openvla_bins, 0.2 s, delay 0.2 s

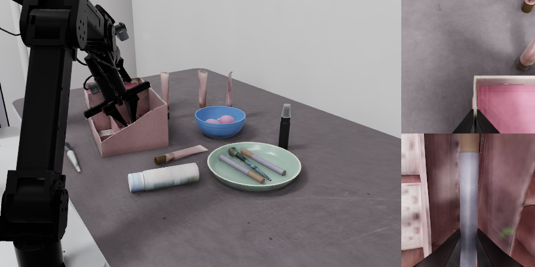R -172 -18 942, 33 84 42, 84 -47 27, 13. L -214 -159 1117, 59 60 53, 38 37 -85, 2. Camera 415, 0 -92 -40

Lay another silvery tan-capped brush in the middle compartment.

128 129 128 128 129 128 77 128 128 128 128 128 128 0
